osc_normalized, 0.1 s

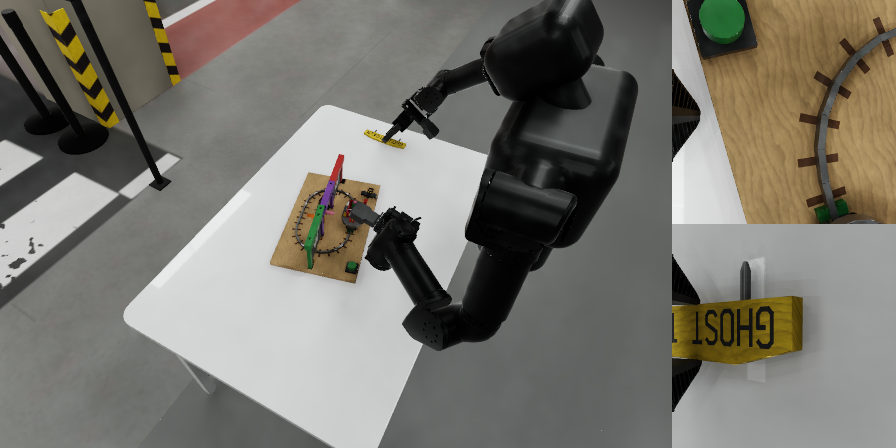R 527 -500 16, 50 -1 -87, 2 100 0, 36. L 320 64 20, 32 -2 -95, -1 -100 1, 0. Camera 49 745 1082, 31 -55 -78, -87 -50 0

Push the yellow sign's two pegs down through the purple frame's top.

[-0.003, 0.015, 0.063, -0.003, 0.000, -0.004, 1.00, -0.019, -0.008, 0.055, 0.000, 0.000, 0.000, 1.00]
